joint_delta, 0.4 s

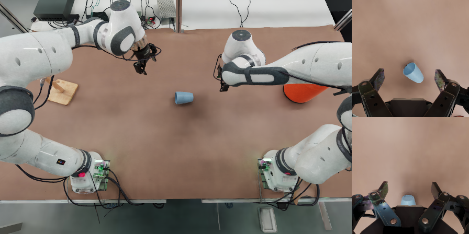R joints 48 2 -12 -132 1 134 121, 414 -217 173, -2 2 -100, -100 -9 2, 84. L joints -21 3 -17 -117 -6 125 -93, 460 162 273, 0 -15 -99, 87 -50 7, 84. Camera -105 25 1037, 35 1 -94, -1 -100 -1

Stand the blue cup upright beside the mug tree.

R463401476419448486464500 L417610481518518620185500
